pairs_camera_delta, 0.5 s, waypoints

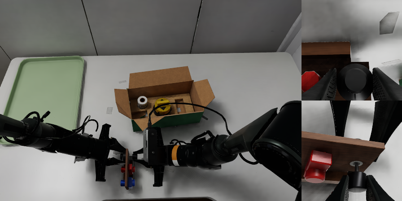R -40 171 664, -81 18 56, -2 -96 28, 16. L -85 171 667, 71 36 61, 0 -86 52, 32. Camera 698, 0 -53 -85

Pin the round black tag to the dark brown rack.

R: position x=-3 y=-1 z=+0 rotation rx=+0.0 ry=+0.1 rz=+0.0 grip=-16 | L: position x=+0 y=+0 z=+0 rotation rx=+0.0 ry=+0.1 rz=+0.0 grip=-11
